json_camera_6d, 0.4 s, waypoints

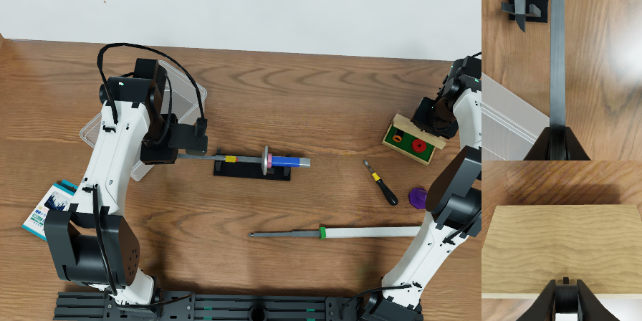R 484 -88 958, 12 19 97, 86 47 -19, 14. L -154 -16 806, 12 36 93, -1 93 -36, 10. Camera 933, 2 -41 -91
{"right": {"position": [0.484, -0.088, 0.958], "rotation": [0.499, -0.860, 0.108, 0.859, 0.474, -0.195], "gripper": 0.014}, "left": {"position": [-0.154, -0.016, 0.806], "rotation": [0.993, -0.034, -0.113, -0.009, 0.932, -0.363], "gripper": 0.010}}

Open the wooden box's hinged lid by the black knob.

{"right": {"position": [0.483, -0.088, 0.960], "rotation": [0.494, -0.862, 0.114, 0.862, 0.469, -0.189], "gripper": 0.008}, "left": {"position": [-0.099, -0.025, 0.819], "rotation": [0.970, 0.061, -0.235, -0.143, 0.925, -0.353], "gripper": 0.000}}
